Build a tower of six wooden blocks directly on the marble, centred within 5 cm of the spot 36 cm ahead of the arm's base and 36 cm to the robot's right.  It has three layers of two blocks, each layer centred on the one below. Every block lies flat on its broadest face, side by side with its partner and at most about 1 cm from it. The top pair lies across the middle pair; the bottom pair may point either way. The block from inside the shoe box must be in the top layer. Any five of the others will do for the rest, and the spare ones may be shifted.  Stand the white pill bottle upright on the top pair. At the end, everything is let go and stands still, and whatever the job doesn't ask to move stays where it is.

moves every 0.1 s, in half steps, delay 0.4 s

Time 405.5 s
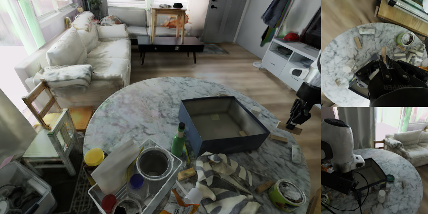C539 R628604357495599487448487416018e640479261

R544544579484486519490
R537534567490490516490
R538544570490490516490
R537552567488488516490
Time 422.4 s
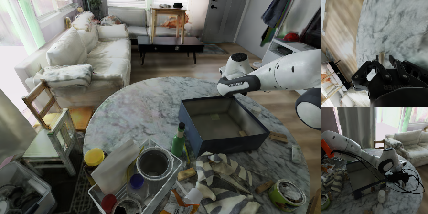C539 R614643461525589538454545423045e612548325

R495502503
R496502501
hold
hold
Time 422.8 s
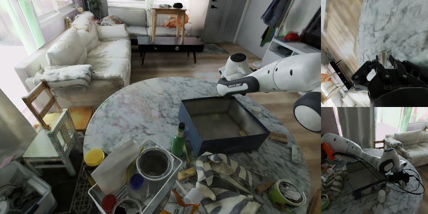C539 R613643463525589539454546424045e612550326

hold
hold
R498502498500500500460
R498502498500500500460
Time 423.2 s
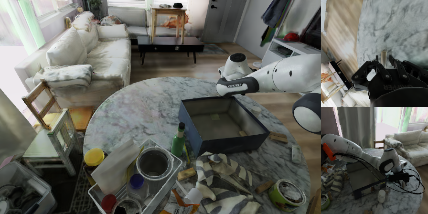C539 R613643463525589539454546424045e613551326

R498500498500500500460
R498498498500500500468
R498494500502500500478
R498498498500500500485
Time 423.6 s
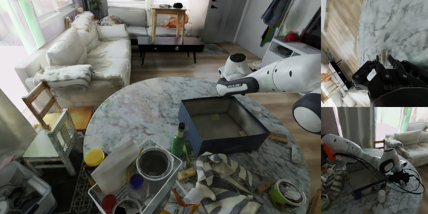C539 R613644463525589539454546424032e613551326

R498498498500500500485
R498498498500500500485
hold
hold
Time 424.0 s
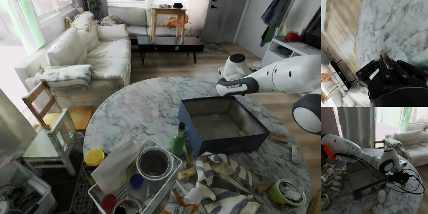C539 R613644463525589539454546424016e613551326

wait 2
R499490496
R499482494
R503468488498504502490
R506452483495508503490
R517432471490518508490
R525416458483528513490
R534408446478536518490
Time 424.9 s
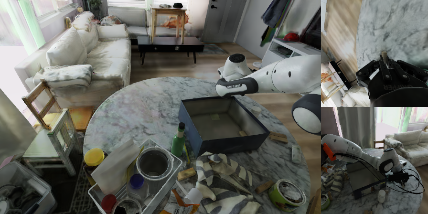C539 R612644463525589539454547424016e612550326

R538406439475542521490
R540412429476544526490
R543420425476546527490
R543426415477546530490
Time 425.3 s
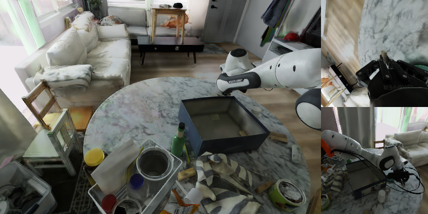C539 R615636460526591532445541428016e613545325

R541428406479546532490
R538432402483542531490
R533436397485540532490
R523444403488534528490
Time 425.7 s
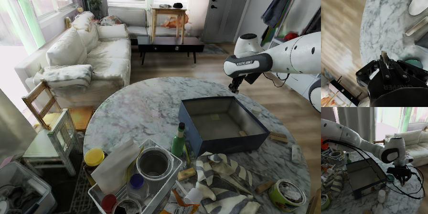C539 R622625451523596516426528439016e615535323

R520450398490532527490
R521454394490530527490
R524454391492532527490
R514460415495522522490
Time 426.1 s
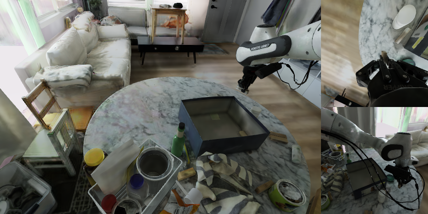C539 R628618440514599506412515455016e619524319

R516464416497522522490
R515468413497524522490
R520470406499528522490
R518472424502522519490
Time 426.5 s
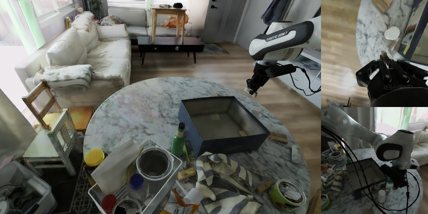C539 R633614427506600499405505468016e621513313

R519476422504522521490
R520480418505524524490
R523486411505528524490
R519484432506522520490
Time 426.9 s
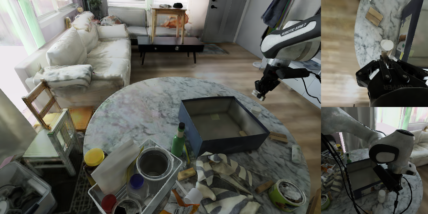C539 R637613415498600495402497479016e624504307

R519490432508524522490
R517498432509526524490
R519504432509528524490
R524514427509530526490
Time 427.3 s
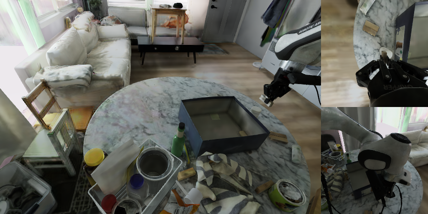C539 R640613404490599495401489491016e628498301

R526520428510530529490
R521516439513524527490
R522526445514524528490
R521532451516526530490
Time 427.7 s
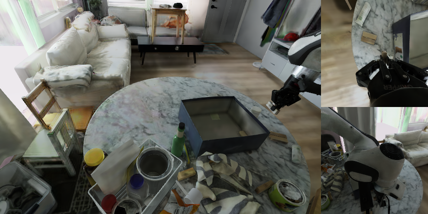C539 R643617393479598497402480506016e631493295

R516528463517522526490
R516532473516520522490
R514530485517516518490
R510528494515514516490
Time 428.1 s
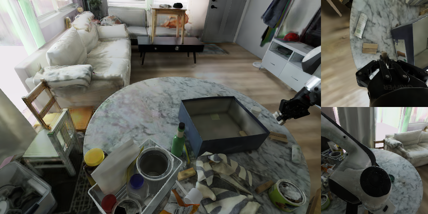C539 R646624383466594502408466520016e635491293

R510520502514508509490
R510520510513506505490
R508518518512502503490
R508518522512502503490
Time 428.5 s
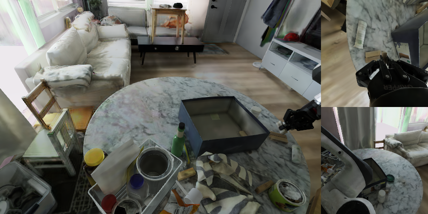C539 R648631376456590509415456529016e637491293

R509514522512500501490
R511512523510500500490
R511510523511498498490
R511508525511498498490
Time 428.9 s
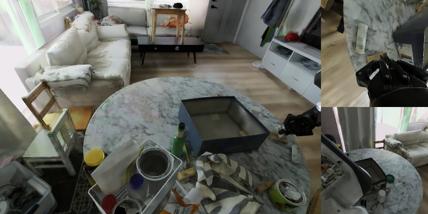C539 R647635374454588512418453532016e638492295

R511506525511498498490
R511506523511498498490
R511502523511498498490
R511498525511498498490
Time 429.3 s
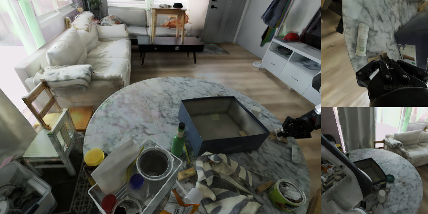C539 R647638374454588512418453532016e638493297

R511494525510500500490
R513492527512500501490
R513490527512500501490
R513492525511498498490
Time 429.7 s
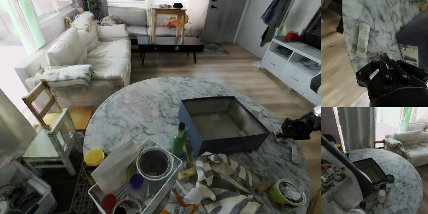C539 R647639373454588512418453532016e637494298

R509492522508498500490
R506492520506498499490
R501494513
R501498506
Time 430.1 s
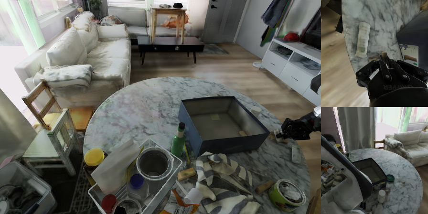C539 R648640374454588514418452531016e638494298

hold
hold
hold
hold
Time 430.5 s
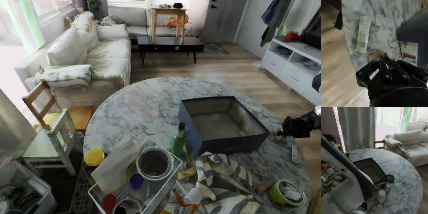C539 R649638377454587516417451529016e639494298

R500504498
R500506498
R500506498500500500514
R500504498500500500511
R500504498500500500511
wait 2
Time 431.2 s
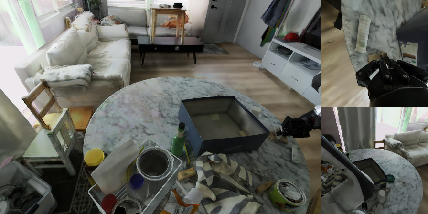C539 R649639377454587516417451529016e639494298

hold
hold
hold
hold
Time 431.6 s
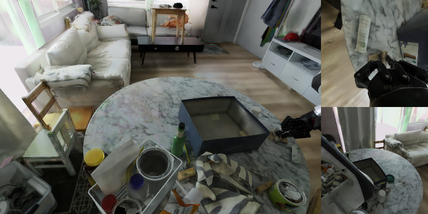C539 R649639376454587516417451529027e639494298

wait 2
R504498499
R509498498
R513496495
R518494494
R518492492
R518488492
R516476491
R516464493
R507444524496492499500
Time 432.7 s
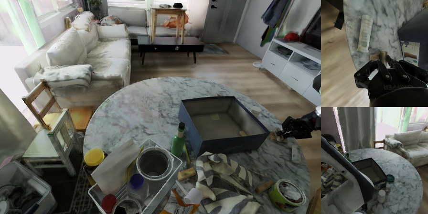C539 R650639376454587516417452529027e639494298

R496424554497486497500
R482422576495486497520
R474428584493486496520
R468440581491488496516
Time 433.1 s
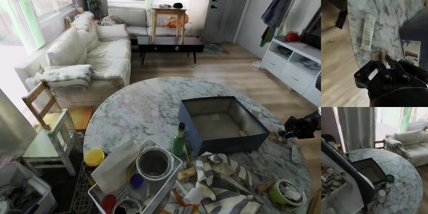C539 R653638377455588517417452528027e640494298

R475460560490490498507
R475470558489490496500
R473474560489490496500
R469470567487488493500
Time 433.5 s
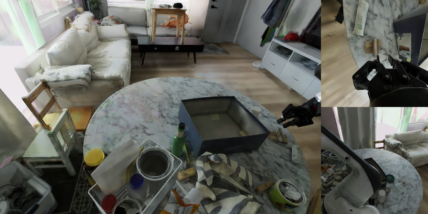C539 R651627390456588515414453521046e639494297

R475476552489490494500
R470476555487490493500
R465474556487490493500
R459470565488488491500
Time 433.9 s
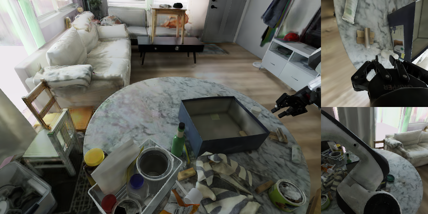C539 R646621399456589513413454517046e638496300

R467478550490490492500
R460486551488490491500
R454496551488488491500
R447498558488486489500
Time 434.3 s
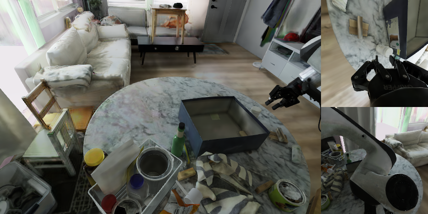C539 R641617409457590510411456512046e636499303

R460502545488490489500
R457526536488492487500
R457548528488492487500
R452566524488492487500
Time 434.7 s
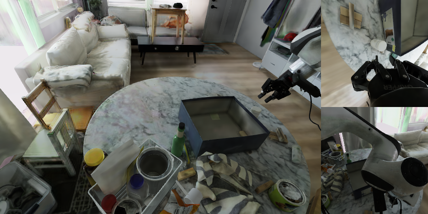C539 R634614417458590508410457507046e634503307

R466556517490494488500
R473560511490496488500
R482558506493500486500
R487556505494500489500
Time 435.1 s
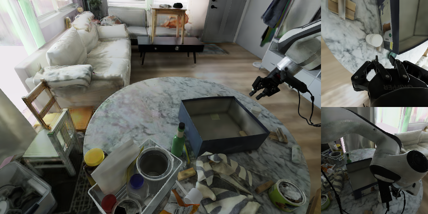C539 R627618423459591505409459503046e631509312

R487550503494500489500
R489540502494500489500
R491534502496502491500
R494526501496502491500
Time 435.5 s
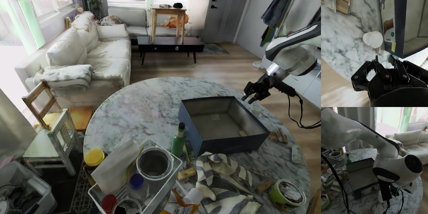C539 R622627424461592502408461501046e629514316

R494524499496502491500
R494520499496502491500
R494520499495502493500
R495518497495502493500
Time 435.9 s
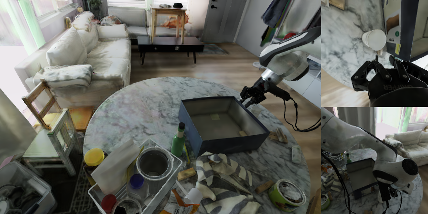C539 R621633424462593502407462501046e628517318

R497518495497502493500
R499512496497502493500
R499508496497502493500
R497504495497502495500
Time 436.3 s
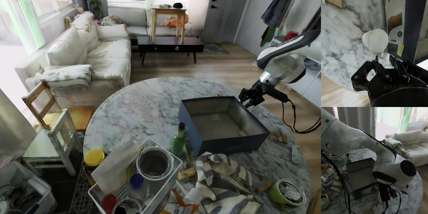C539 R620636424463593501407463501046e628518319

R497502495497502495500
R497500495497502495500
R497500495497502495500
R499500496497502495500
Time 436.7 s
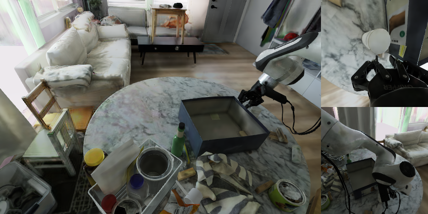C539 R620637424464593501407464501046e628519319

R501500494497502495500
R505500495497500495500
R507500495
R507500497
R505500497
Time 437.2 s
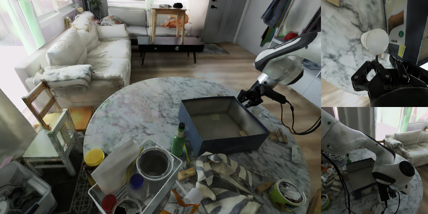C539 R619637424464593501407464502046e627519319

hold
hold
hold
hold
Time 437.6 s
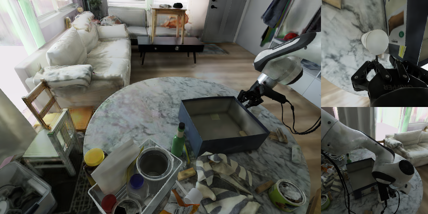C539 R620637423466594501406466502046e627519319

R501486496
R501474494498500500500
R513440495499504496500
R524408493499506494500
R541380490498510491506
R555364483498512489506
R564386461496514489500
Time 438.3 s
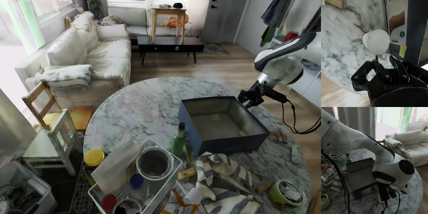C539 R621636424467595501406467503046e627517318

R566416441496514489500
R556446428496514489500
R549480414496512491500
R542500409496512489500
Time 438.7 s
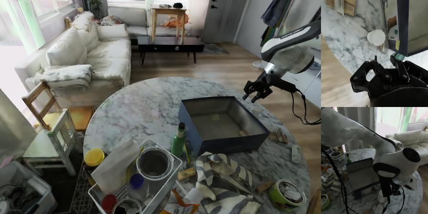C539 R629619425475597503404474508052e627511314

R540514408498512489500
R537524406500510490500
R533528403500510490500
R529528404502510492500
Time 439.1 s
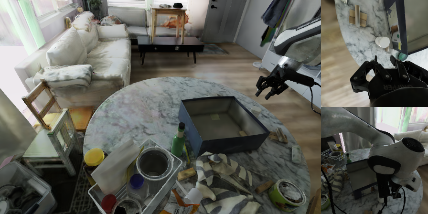C539 R639614416481598502403481515052e628504307

R525528403502510490500
R523528405502512490500
R519524410500510490500
R516522416500510490500
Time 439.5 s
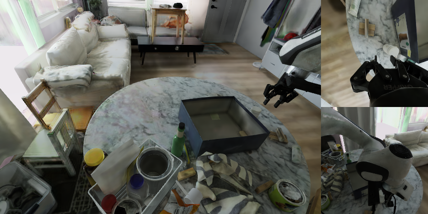C539 R646620405488599500403488520052e627499302

R512518425502510492500
R510514437502508492500
R506510446503508495500
R503502460503506497500
